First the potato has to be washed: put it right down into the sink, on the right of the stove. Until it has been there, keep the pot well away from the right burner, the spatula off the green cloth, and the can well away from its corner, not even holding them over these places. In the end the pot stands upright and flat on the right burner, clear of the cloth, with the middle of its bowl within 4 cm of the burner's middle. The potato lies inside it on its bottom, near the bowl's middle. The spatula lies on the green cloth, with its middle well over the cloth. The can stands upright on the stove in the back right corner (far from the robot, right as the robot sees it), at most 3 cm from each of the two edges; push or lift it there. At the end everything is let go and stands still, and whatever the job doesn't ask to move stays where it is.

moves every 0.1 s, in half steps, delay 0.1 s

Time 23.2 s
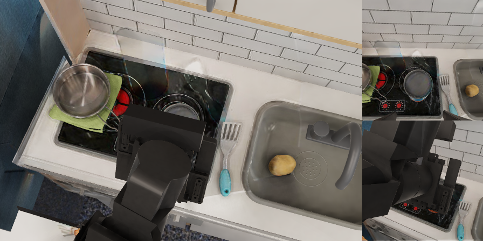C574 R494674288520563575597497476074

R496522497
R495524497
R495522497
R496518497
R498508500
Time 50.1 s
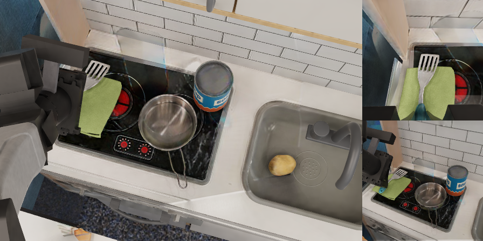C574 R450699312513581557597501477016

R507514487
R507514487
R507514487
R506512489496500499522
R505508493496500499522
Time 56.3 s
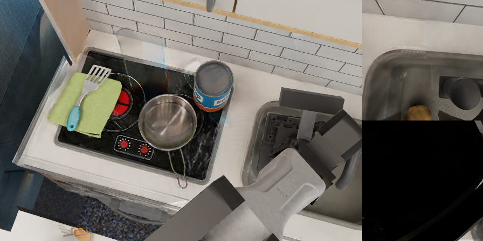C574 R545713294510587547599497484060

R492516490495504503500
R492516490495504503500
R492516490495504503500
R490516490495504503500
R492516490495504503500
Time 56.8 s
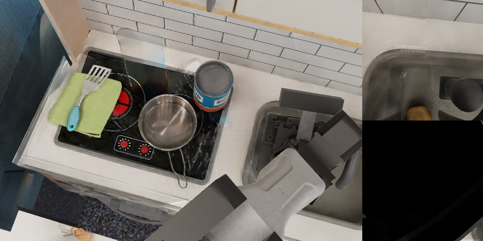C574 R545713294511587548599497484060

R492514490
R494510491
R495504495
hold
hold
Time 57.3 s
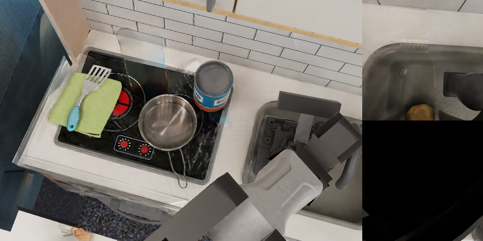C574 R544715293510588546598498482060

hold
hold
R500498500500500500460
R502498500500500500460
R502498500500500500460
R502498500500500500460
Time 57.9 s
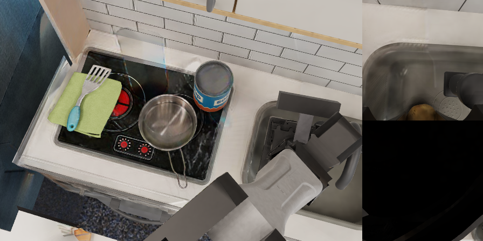C574 R544715293510588545598498482044

R502498500500500500460
R502498500500500500460
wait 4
R495472495497500504490
R488448489495500505490
R476408485495500505490
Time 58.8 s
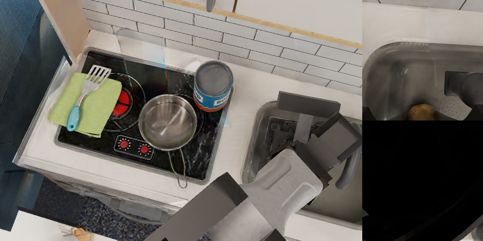C574 R543715292509589544598499482044

R471368484
R447346479502504498490
R420348472503506496490
R386376469500514500490
R365406469497520505490
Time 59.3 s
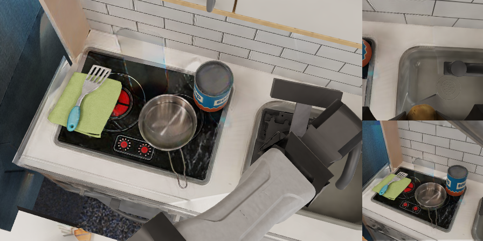C574 R532689289511589545598498480044

R360440497499530506490
R365460522502540502490
R373494556504540501490
R382518579508540502490
R407546588508530500490
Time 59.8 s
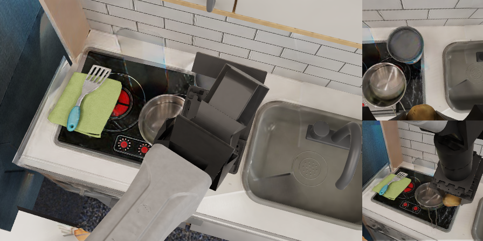C574 R502682295514590542595500470044

R427568590510522500490
R460584566506514499490
R488584540504510499490
R506562520502508498490
R510546510502506498490
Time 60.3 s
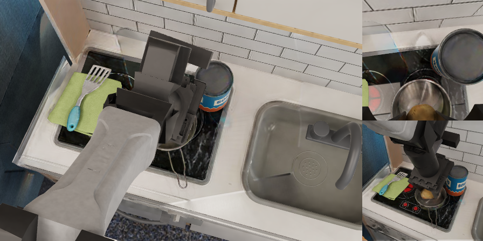C574 R491697306515591539594500465044

R507520514505502497490
R507506514507502497490
R506500511507502497490
R504500509506502499490
R505500507
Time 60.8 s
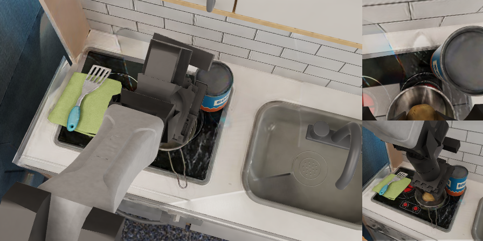C574 R492699307516590541593500464044

R503500505
R503502505
R503502505
R504502503502500498514
R502502500500500500511
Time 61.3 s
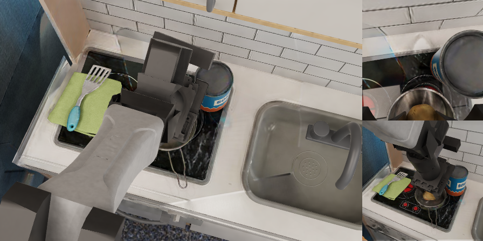C574 R492699308516589542593500464044

R501504496500500500511
R501504496
R501504496
hold
hold
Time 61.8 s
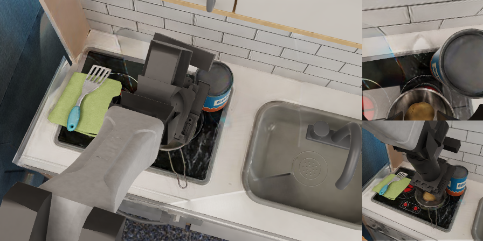C574 R492700308516589542593500463053

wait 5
R496476489496500501500
R491452476491500502500
R487420463491500502500
R485386462
R487376471504500499510
R487386473505500497510
R489412482504500499515
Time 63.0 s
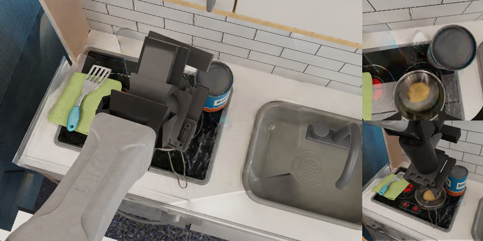C574 R490685302516590541593500463065

R490432488502500498509
R493452495502500498506
R494462501
R498468502
R497470504
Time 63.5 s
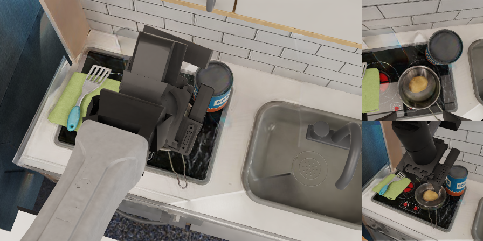C574 R489680299516591540593500463074

R499468506507500497500
R498468508507500497500
R500470508507502497500
R501480506
R498494502
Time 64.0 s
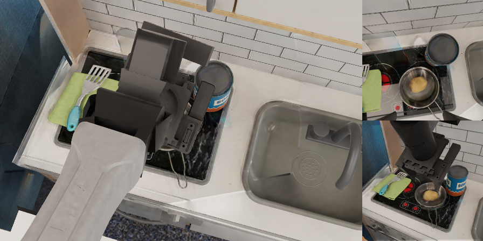C574 R490676300517589542593500463074

R497504495
R497506495
R498506498
R500506498
R500504498
R500504498
R500504498
R498504498
R498504498
R498504498
R500504498
R500504498
R500504498
R498504500
R498504500
R500504498
R500504498
R500504500
hold
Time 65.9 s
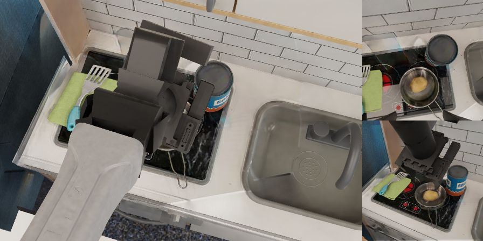C574 R490676300517589542593500462074

done
